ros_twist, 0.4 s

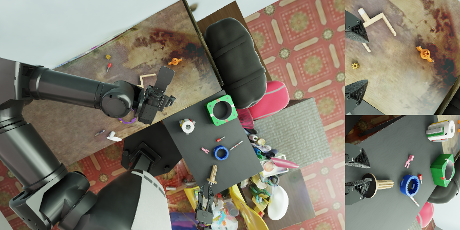R 178 -293 66, 70 30 -65, 50 -85 14, 22. L 412 228 144, 27 8 -96, 26 -96 0, 72. Camera 416 173 819, -8 -7 -99, 66 -75 0

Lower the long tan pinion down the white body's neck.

right_twist: {linear: {x: -0.014, y: -0.033, z: 0.001}, angular: {x: -0.04, y: 0.01, z: -0.04}}
right_gripper: {position: 0.023}
left_twist: {linear: {x: 0.000, y: 0.000, z: 0.000}, angular: {x: 0.00, y: 0.00, z: 0.00}}
left_gripper: {position: 0.072}
